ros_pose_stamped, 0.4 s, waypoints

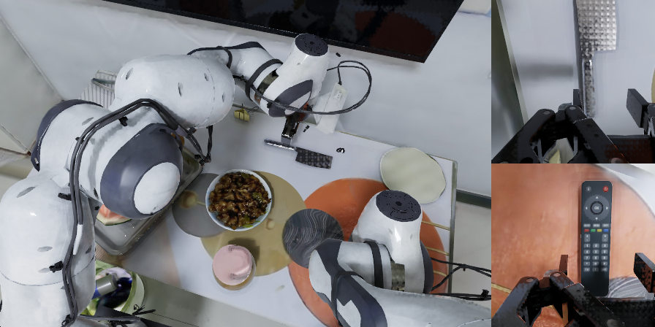R 274 -231 93, -17 -6 -98, -33 94 0, 68. L 630 -16 99, 1 1 -100, -99 12 -1, 50. Camera 78 -29 951, 45 12 -89, 25 -97 0
right_pose: {position: {x: 0.2737, y: -0.2312, z: 0.0928}, orientation: {x: 0.169, y: -0.982, z: 0.014, w: 0.089}}
right_gripper: {position: 0.0680}
left_pose: {position: {x: 0.6301, y: -0.0157, z: 0.0991}, orientation: {x: -0.662, y: 0.750, z: 0.002, w: 0.008}}
left_gripper: {position: 0.0500}

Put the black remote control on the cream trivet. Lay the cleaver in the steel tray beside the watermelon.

right_pose: {position: {x: 0.2737, y: -0.2313, z: 0.0929}, orientation: {x: 0.169, y: -0.982, z: 0.014, w: 0.088}}
right_gripper: {position: 0.0679}
left_pose: {position: {x: 0.6382, y: -0.0239, z: 0.0883}, orientation: {x: -0.676, y: 0.737, z: 0.003, w: 0.001}}
left_gripper: {position: 0.0499}
